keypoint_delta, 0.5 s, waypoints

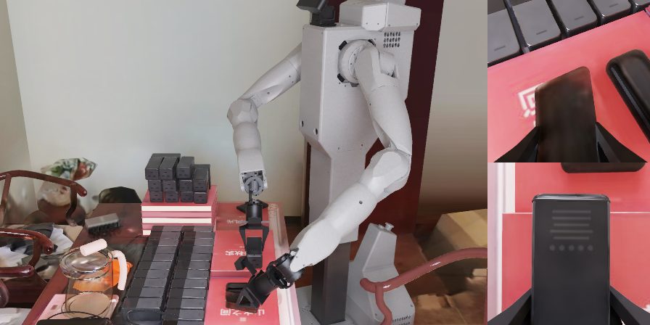R 36 878 1564, 1 90 -44, -100 1 1, 54. L -4 918 1320, -64 71 30, 42 0 91, 44. Camera 996, 0 34 94, 100 0 0

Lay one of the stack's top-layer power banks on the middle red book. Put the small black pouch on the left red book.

R504507496461501500542500500 L500509497481500462517500539
